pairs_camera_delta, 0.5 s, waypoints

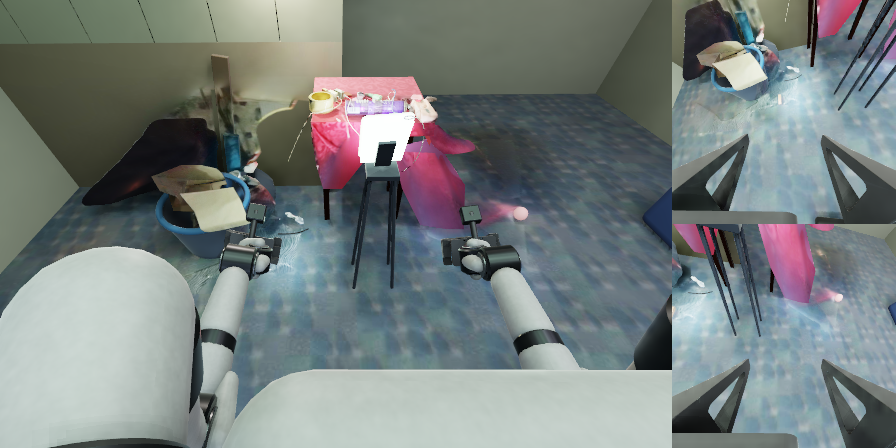R 343 60 810, 14 -6 99, 98 -12 -14, 89. L -214 54 811, -11 -7 99, 98 17 12, 89. Base. Camera 560, 0 -69 -72

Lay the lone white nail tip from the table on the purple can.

R: position x=-1 y=-83 z=-86 rotation rx=-0.1 ry=+0.0 rz=+0.0 | L: position x=-1 y=-84 z=-87
